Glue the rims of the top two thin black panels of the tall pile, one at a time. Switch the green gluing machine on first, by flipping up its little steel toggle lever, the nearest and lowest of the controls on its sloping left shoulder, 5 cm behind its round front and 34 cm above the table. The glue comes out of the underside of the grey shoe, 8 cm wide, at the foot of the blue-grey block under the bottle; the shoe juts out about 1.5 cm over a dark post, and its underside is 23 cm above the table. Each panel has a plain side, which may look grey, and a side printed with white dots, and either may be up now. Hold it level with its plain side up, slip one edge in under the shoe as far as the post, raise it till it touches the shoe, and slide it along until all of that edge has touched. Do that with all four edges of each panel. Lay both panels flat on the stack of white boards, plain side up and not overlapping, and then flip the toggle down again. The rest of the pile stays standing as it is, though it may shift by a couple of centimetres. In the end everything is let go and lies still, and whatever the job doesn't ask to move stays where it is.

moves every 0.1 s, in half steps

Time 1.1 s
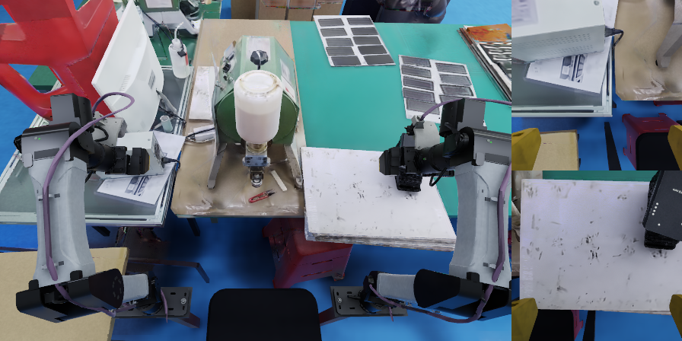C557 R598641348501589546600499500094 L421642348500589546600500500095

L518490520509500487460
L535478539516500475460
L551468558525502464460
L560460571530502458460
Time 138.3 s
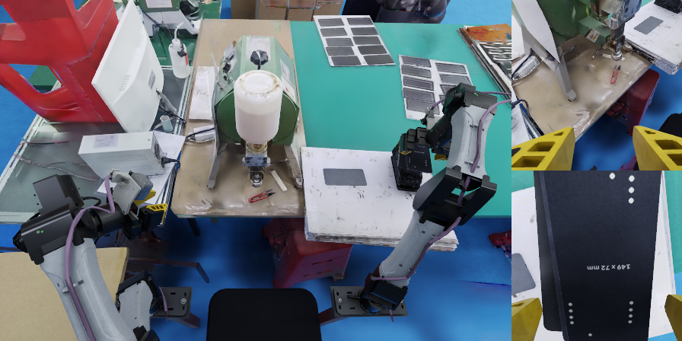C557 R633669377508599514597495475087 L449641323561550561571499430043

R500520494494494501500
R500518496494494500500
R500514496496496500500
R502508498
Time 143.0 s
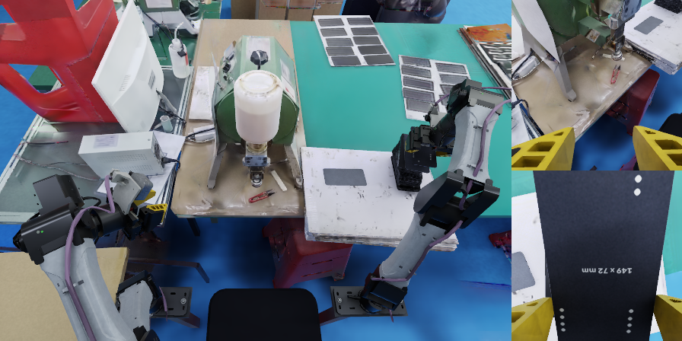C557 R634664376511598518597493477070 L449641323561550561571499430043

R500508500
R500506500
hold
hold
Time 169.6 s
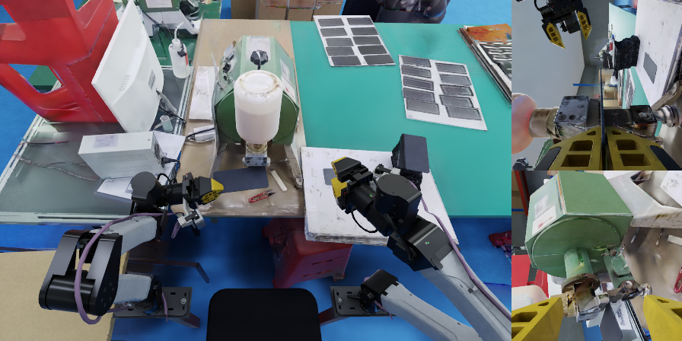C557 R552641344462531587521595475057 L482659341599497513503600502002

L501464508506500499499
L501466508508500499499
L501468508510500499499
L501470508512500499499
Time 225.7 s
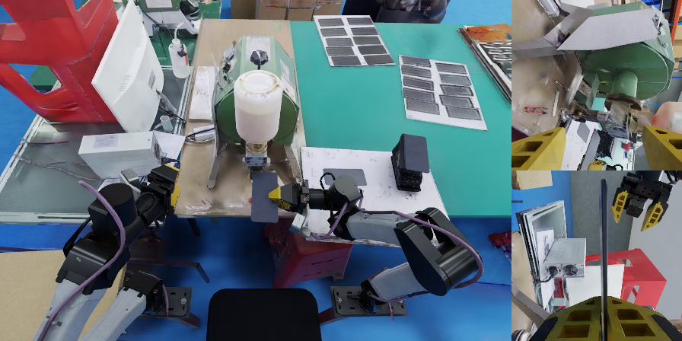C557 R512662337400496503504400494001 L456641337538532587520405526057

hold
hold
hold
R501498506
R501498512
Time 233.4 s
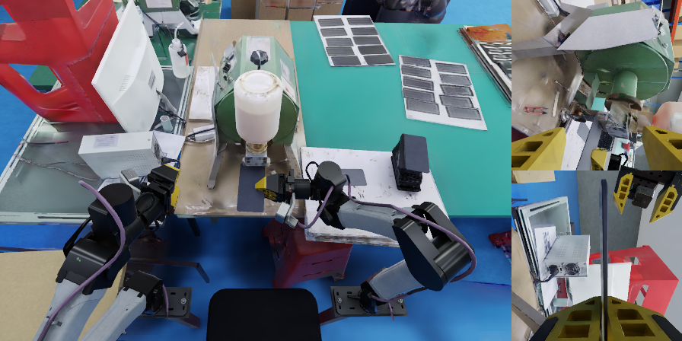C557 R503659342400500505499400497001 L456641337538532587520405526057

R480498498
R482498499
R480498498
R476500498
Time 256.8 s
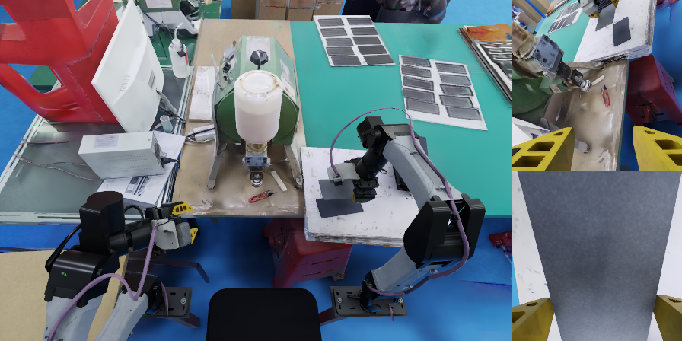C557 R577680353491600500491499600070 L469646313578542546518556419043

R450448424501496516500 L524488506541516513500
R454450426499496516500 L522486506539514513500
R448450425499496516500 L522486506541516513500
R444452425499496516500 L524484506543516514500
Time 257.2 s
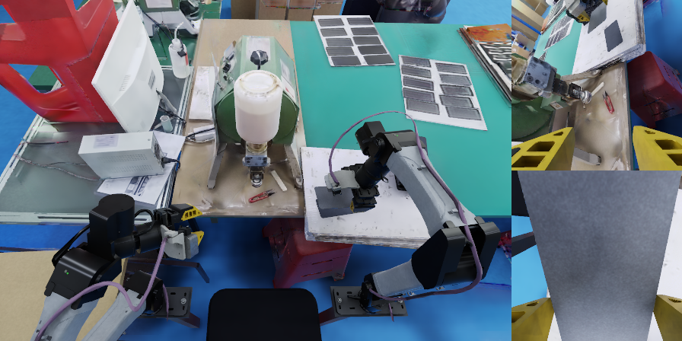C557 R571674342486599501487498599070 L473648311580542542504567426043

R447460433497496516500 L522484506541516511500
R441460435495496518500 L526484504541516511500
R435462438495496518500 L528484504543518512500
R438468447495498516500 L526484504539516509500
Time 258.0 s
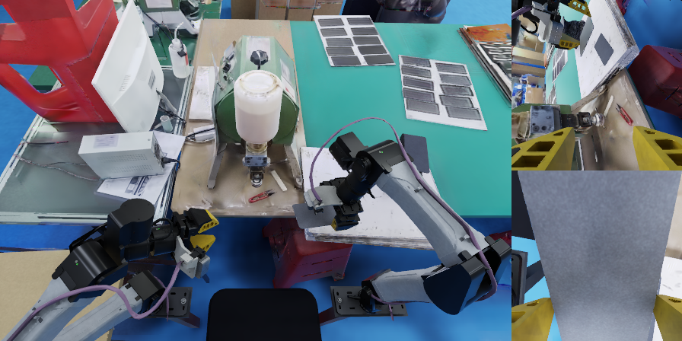C557 R552668327477597494478501597070 L481649308584543534478584450043

R418468477496500520500 L532486505537518509500
R415468483496498520500 L532484503538518507500
R406472490496498522500 L532486505538518507500
R400476496496498522500 L532484503538518507500
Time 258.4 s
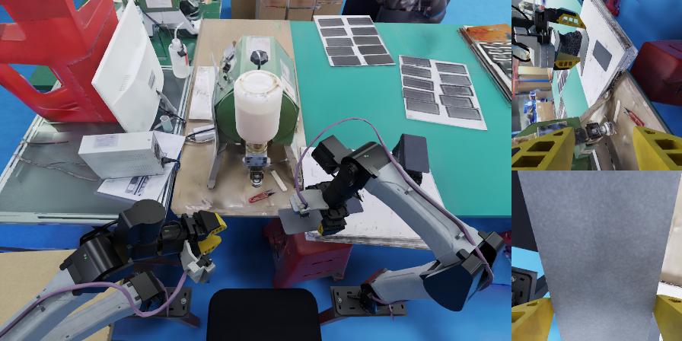C557 R541667323474596490474503596070 L486650306584544530467587464043

R400476498496496522500 L532484503536520507500
R404474498496496524500 L532486505532516505500
R414474501498498522500 L527482508528510500500
R422472500498498522500 L526478506524508496500
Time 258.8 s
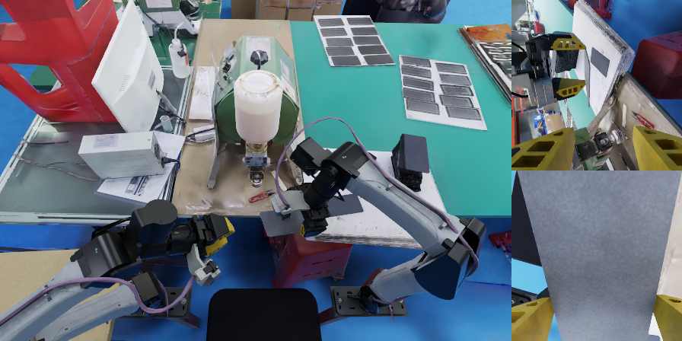C557 R529667322470594486470505595070 L489651305584547527458588477043

R432472500498498520500 L521478508520506496500
R440472501499500518500 L519482510516504495500
R450474502501500518500 L517482509514502495500
R460474501501500516500 L519484508513502493500
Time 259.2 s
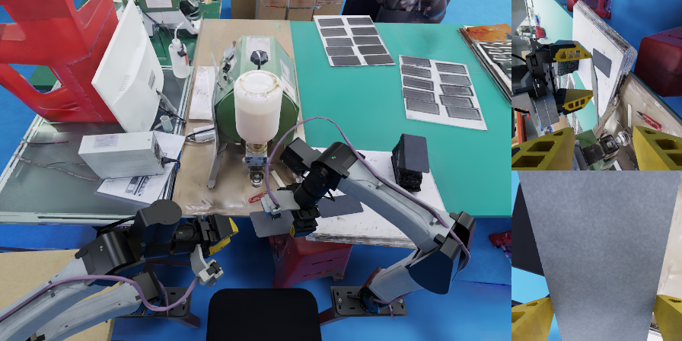C557 R524667321467593484469505595070 L491651306584547527457588482043

R470474502501500514500 L523484510511502493500
R474476502501500512500 L525488510509500493500
R476476504503500512500 L525490512509500493500
R476476502503498512500 L525488510509500491500
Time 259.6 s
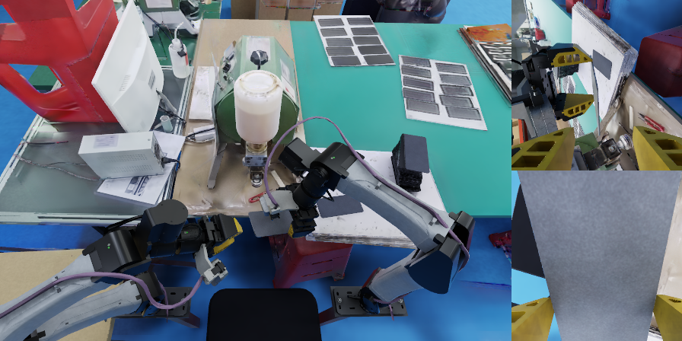C557 R523667321466593484470505595070 L493653306584547526456588483043

R476476502503498512500 L521484512509498491500
R480480502501498510500 L517480509507498491500
R488488501499500508500 L511480507507498491500
R494496501 L510480505507498491500
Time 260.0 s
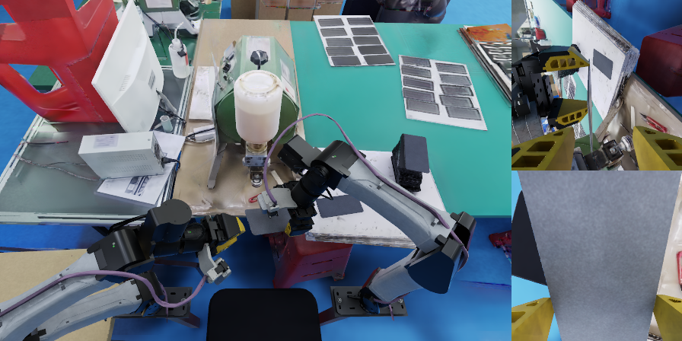C557 R520664321462591484469503595070 L495653307584547527456588484043

L508480505507498491500
L508480505505500490500
L506482504505498492500
L504486502502500494500
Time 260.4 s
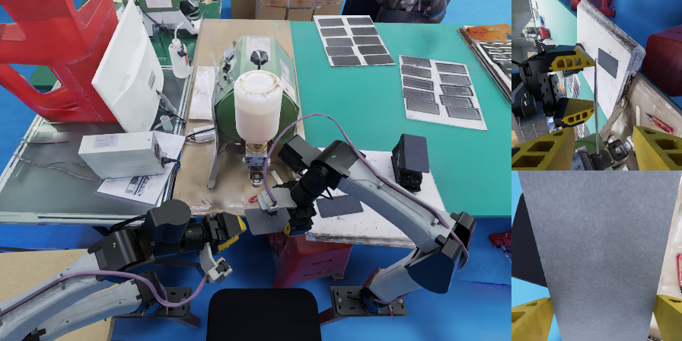C557 R520664321461591484469503595070 L496652308585544528458590486043

L502492500
L502496500
hold
hold
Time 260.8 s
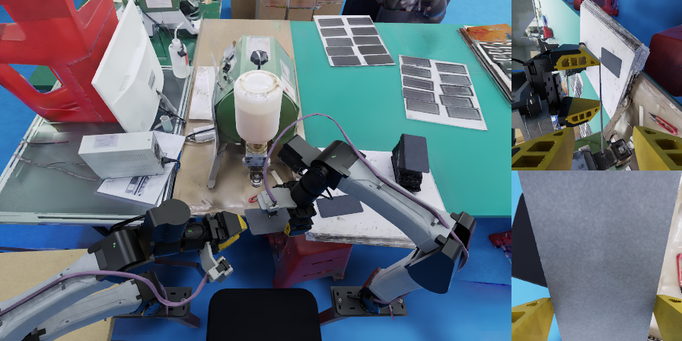C557 R520664321461591484469503595070 L496651308586543528459590486043

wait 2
L504502500
L510504501
L512504501
L516508503
L518512505
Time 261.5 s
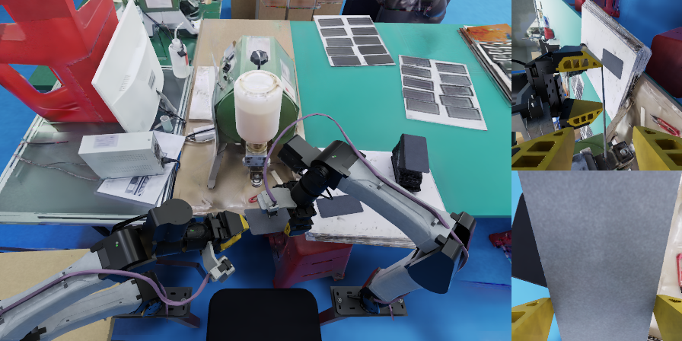C557 R520664321461591484469503595070 L497651308586542528460591486043

L516512505
L515512507
L515510507
L513508507
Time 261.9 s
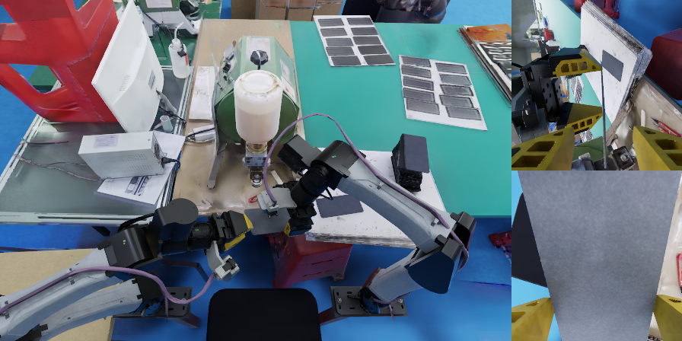C557 R520664321461591484469503595070 L500652308586543527460590486043

L515510507
L515510507500498502500
L515510507
L515512509
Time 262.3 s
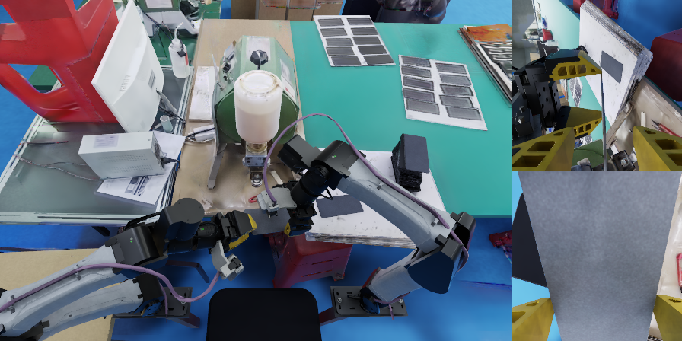C557 R520664321461591484469503595070 L502653309586544527459590485043

L515510509
L513510507
L514508505
L515508507
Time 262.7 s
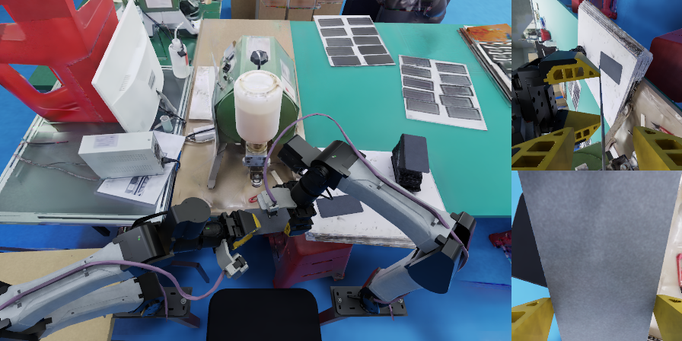C557 R520664321461591484469503595070 L504655310586544527459590485043

L515510507500496502500
L509510507
L506506504
L502504504
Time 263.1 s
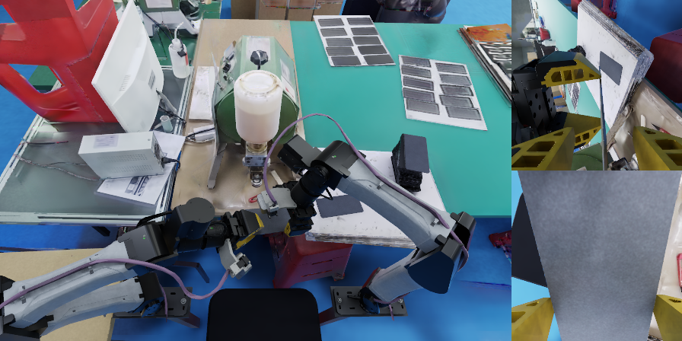C557 R520664321462591484469503595070 L506655310585544527458590484043

L502504504
L502506502
L502506502
L502506502
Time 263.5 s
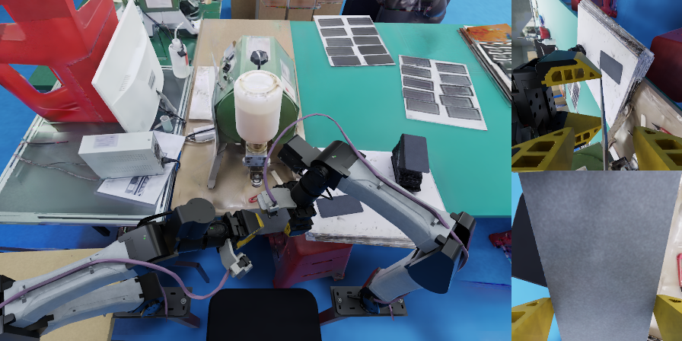C557 R520664321462591484469503595070 L506655311585544528458590484043

L500504502
hold
hold
hold
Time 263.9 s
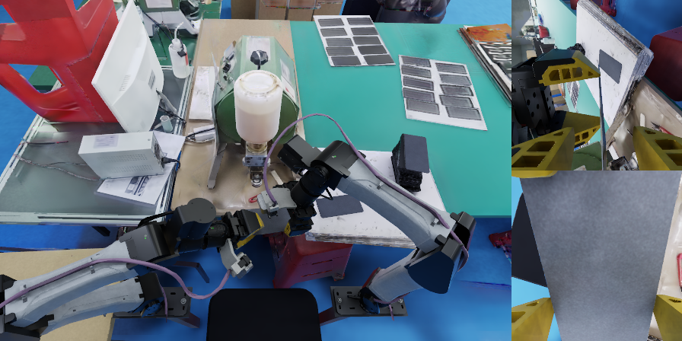C557 R520664321462591484469503595070 L506656311585545528458589484043

L500502500500502500460
L500502500500502500460
L500502500500502500480
hold
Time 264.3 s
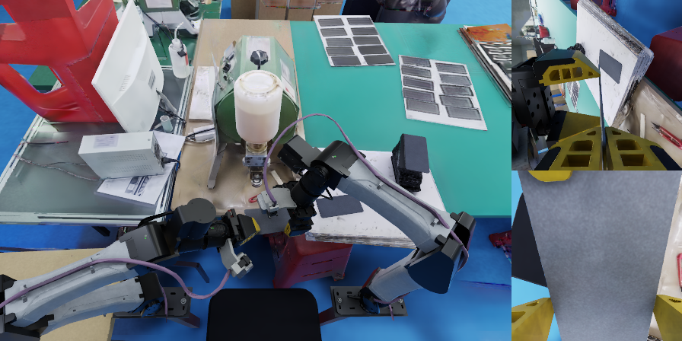C557 R520664321462591484469504595070 L506656311585544528458590484002

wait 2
L500502496
L500500496
L500500496
L500500496
L500500496
L500502496
L500500496
L500500496
L500502496
hold
R500498500500500500519
R500500500500500500519
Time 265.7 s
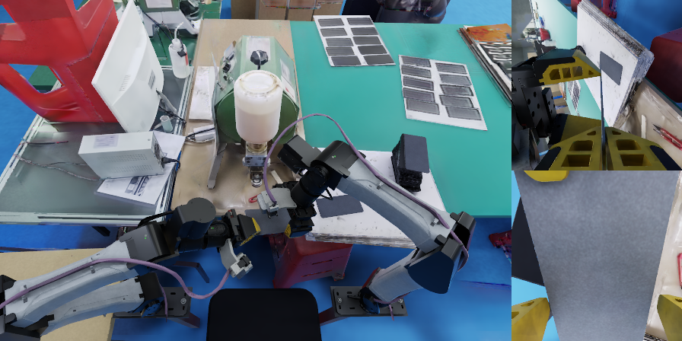C557 R520664321462591484469504595082 L506656310586544526458590485002

R500498500500500500512
L497500508500494500499
L499498510500492500499
L499498510502492500499
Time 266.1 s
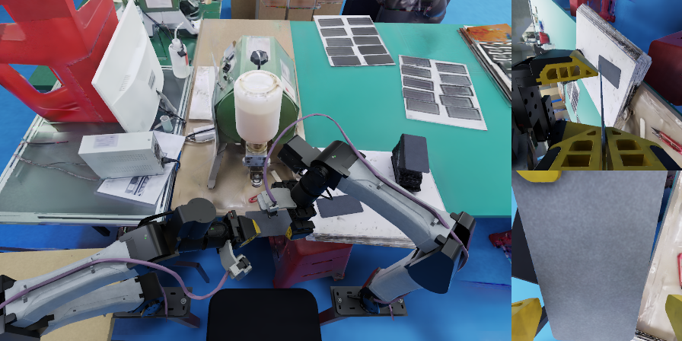C557 R520664321462591484469504595088 L506656310586545525457589485002

L497498510500492498499
L499496508
R510478503 L500496504
R517458507 L502492502
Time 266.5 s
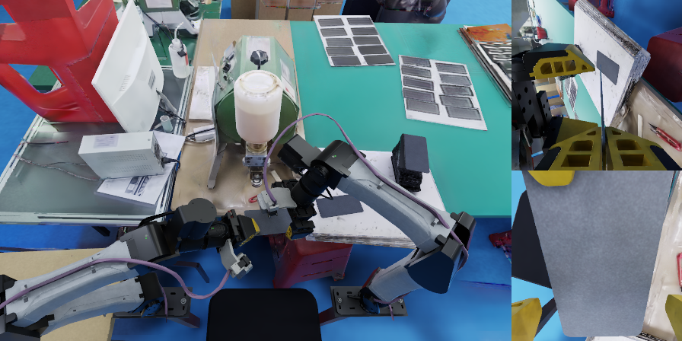C557 R520663321461591484469503595088 L506657311585546528457589483002

R523448510498506504500 L502492500
R530452506494512505500 L502492500
R530472500485520511500 L502494500
R524478496482528519500 L500494500
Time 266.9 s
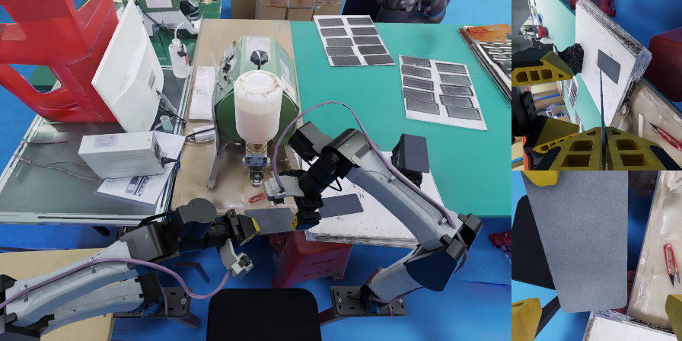C557 R524657325458590486477504597088 L506656311585545528458589483002

R520478496480536526500 L483502515507504489499
R516476495479540530500 L463510529510508481499
R510474501479542532500 L453516538514510475499
R506476504479542534500 L457508533517516469499
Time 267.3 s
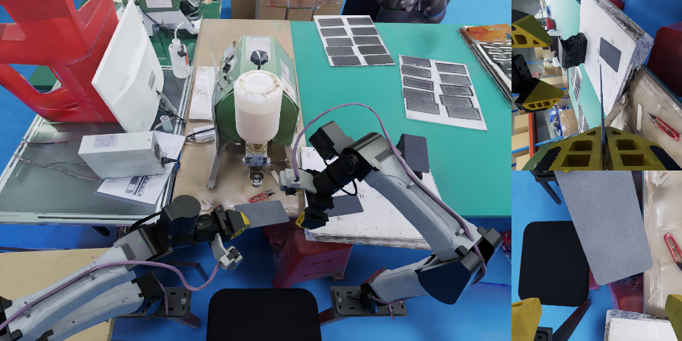C557 R528656326446583488497512599088 L499661318587538532466593484002

R503478506479542534500 L468498521519522467499
R503476506481542535500 L470492518521526468499
R503472508481542535500 L473488512523526468499
R503472510483544535500 L475486508523526470499
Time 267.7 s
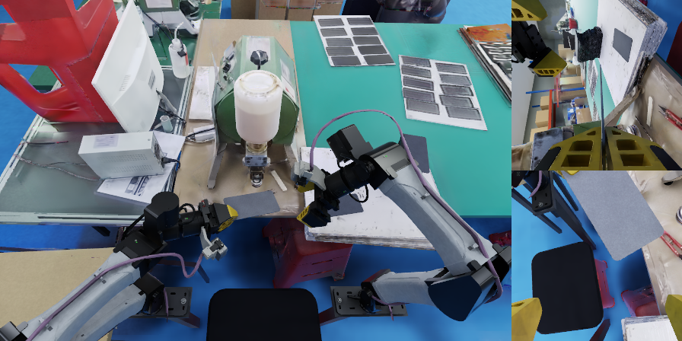C557 R531655327434575495517522596088 L491663324592522531480597490002

R503472512481544537468 L477488506522526474499
R503474512481544537468 L477488508520524474499
R505472514483542537483 L481492508518520479499
R505470516483542535500 L484492505516518481499
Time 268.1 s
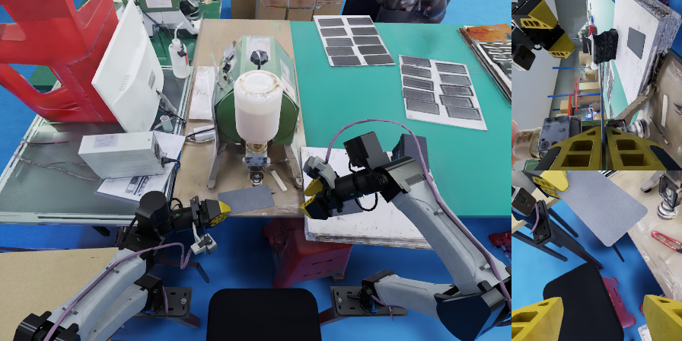C557 R534654329424565505535534587056 L487665328596510527491600497002

R505470516483542535500 L486486503515518483499
R507470517485542535500 L484486505513514483499
R509472517485544535500 L483490509511514487499
R508470519485544535500 L485492513509514489499
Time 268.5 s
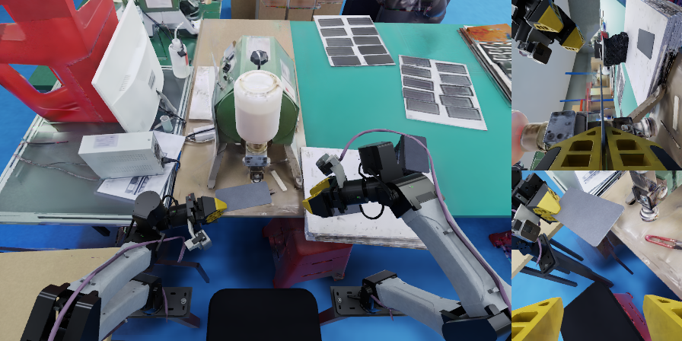C557 R536652331419556518549547574056 L485665331597501523498600502002

R508468523485544535500 L485490517509514491499
R510468525485544535500 L486492519507514491499
R512470525485544535500 L490486521509514493499
R514470525487546533500 L494482526508514495499
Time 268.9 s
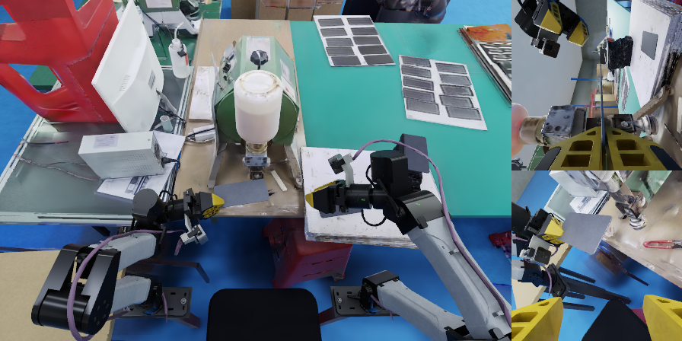C557 R538650332417547530555561557056 L483666334599497517503600502002

R516472527487546533500 L496476520508510497499
R520470530487548531500 L497480514506506499499
R521472532487550531500 L498490506
R523472534489550531500 L497498508
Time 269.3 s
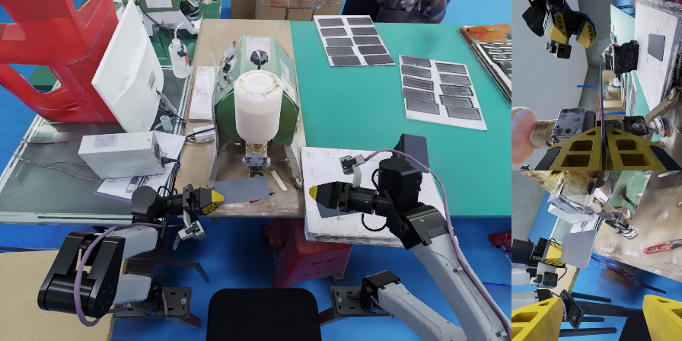C557 R541649334420540544557573537056 L483663335599495513504600507002

R523472532489550531500 L497500510
R523472532489550531500 L497500512
R524470530489552531500 L497502510
R522472528489550531500 L497504508
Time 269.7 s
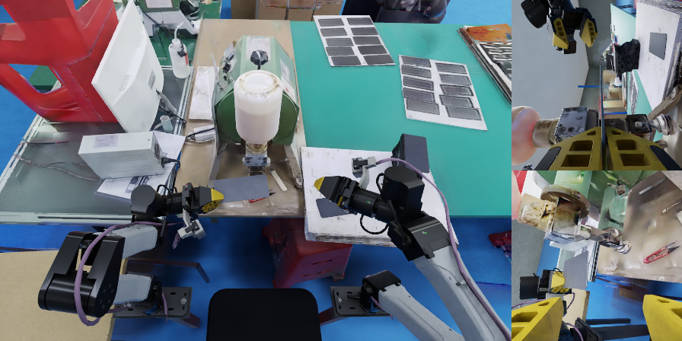C557 R544647337427536559554582517056 L483662336599495513504600507002

R524472528489552531500 L498506504
R528472530489552531500 L500504504
R530472531489554531500
R532472531489554531500
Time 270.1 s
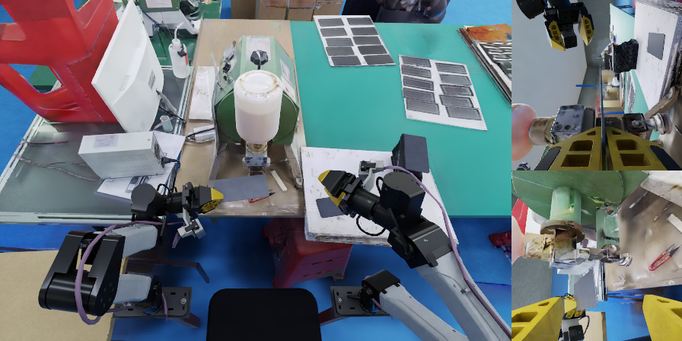C557 R546646339438534570546589497056 L482663336599495513504600505002

R532474529492552529500
R532472527494550528500
R530468523496544526500
R528466522498542526500
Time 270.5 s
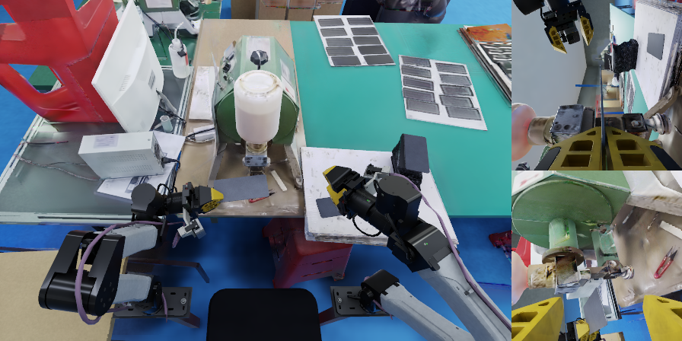C557 R549646341449535579535592482056 L482663336599495513504600505002

R528464520498542526500
R527462518498538524500
R521464514502528518500
R519470512505520512500
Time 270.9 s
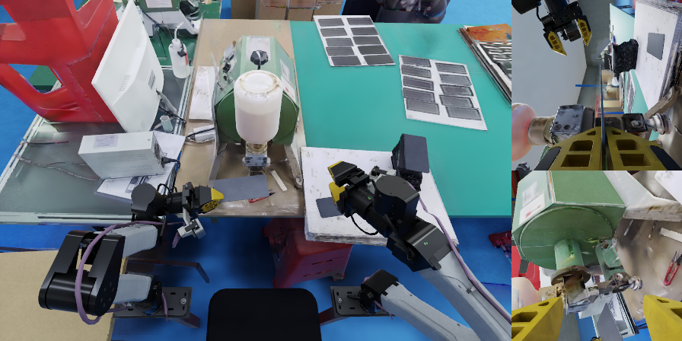C557 R551644343458535584524593474056 L482663336599495513504600505002

R513474507505512508500
R510474505507508507500
R508474505508506505500
R506472504508506505500
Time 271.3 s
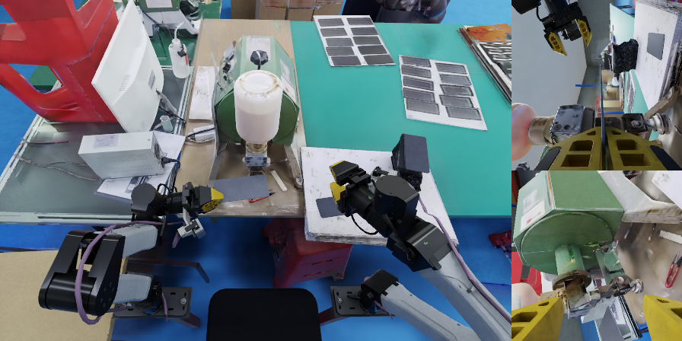C557 R552644343460534585523594473056 L482663336599495513504600505002

R506474502508506505500
R502480502506504502500
R500488500
R498490500
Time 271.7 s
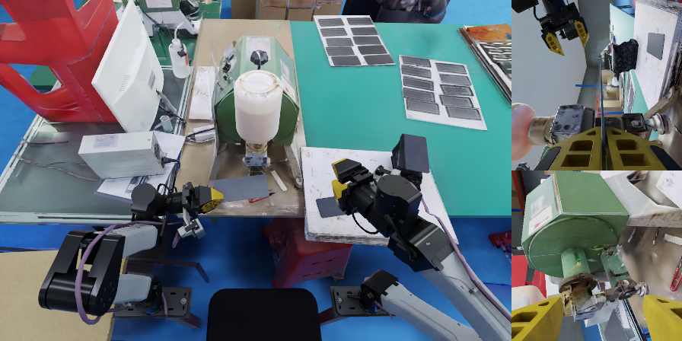C557 R553642344462533587521594474056 L482663336599495513504600505002

R500492500
R498496500
R498496500
hold
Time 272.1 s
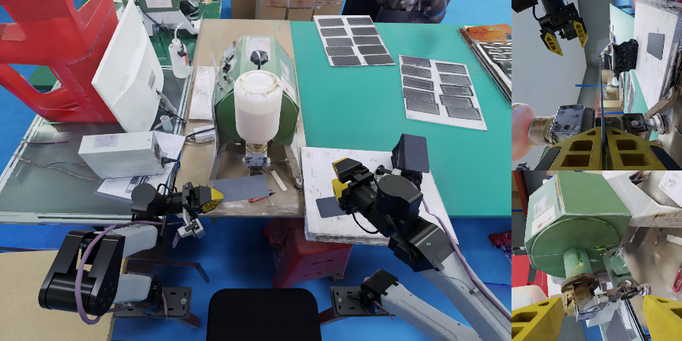C557 R553641344462532587521594475056 L482663336599495513504600505002

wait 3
L500500506
L499500512
L501500514
L499500516
